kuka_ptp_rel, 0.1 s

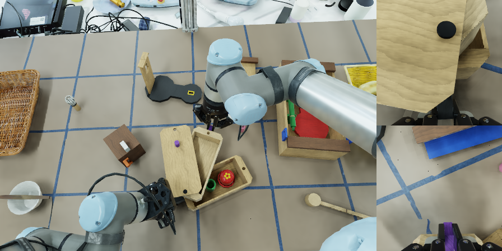R joints 106 -66 99 -116 -84 39, 497 -56 85, -16 7 -98, -39 -92 0, 13. L joints -101 -98 -157 -1 67 57, 271 79 21, 15 -43 -89, -95 -33 0, 18. Camera 174 -3 817, 41 3 -91, -3 -100 -4

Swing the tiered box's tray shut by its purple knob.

R: PTP_REL {A1 -0.51, A2 -0.58, A3 0.88, A4 -0.33, A5 0.14, A6 0.91}
R: GRIP(0.0)
L: GRIP(0.0)
